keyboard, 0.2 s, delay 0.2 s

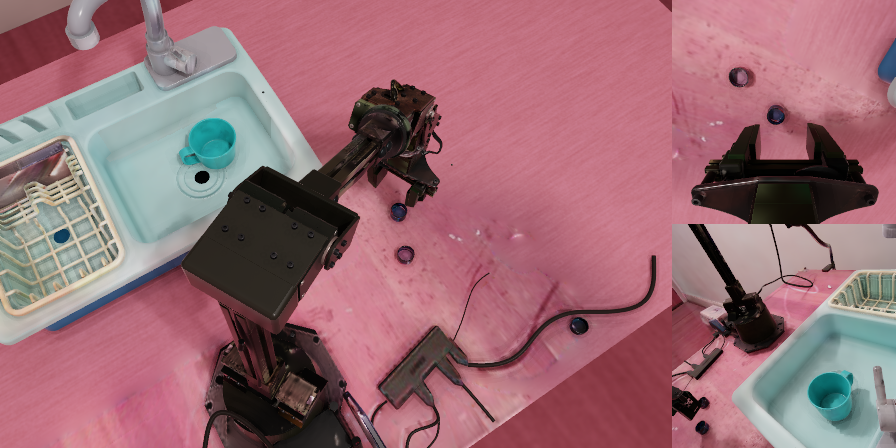R 76 643 346, -1 100 -1, -82 0 58, 41. Camera 723, 0 91 41, 100 0 0

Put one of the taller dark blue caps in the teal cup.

> d1 f6 q1
